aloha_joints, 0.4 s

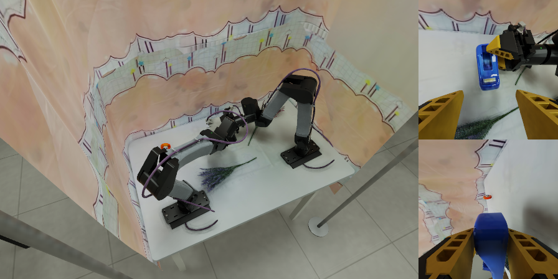R joints 37 105 30 55 -36 84, 267 9 85, 26 93 -26, -17 -22 -96, 41. L joints -69 66 43 -28 -26 -52, 174 55 141, 60 -37 -71, -24 -93 28, 78. Camera -385 393 983, 54 -27 -80, -45 -89 0
[-1.207, 1.160, 0.748, -0.494, -0.446, -0.902, 0.84, 0.640, 1.828, 0.528, 0.965, -0.635, 1.466, 0.45]

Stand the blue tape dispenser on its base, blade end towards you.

[-1.202, 1.173, 0.763, -0.456, -0.457, -0.899, 0.85, 0.637, 1.814, 0.525, 1.037, -0.640, 1.466, 0.27]
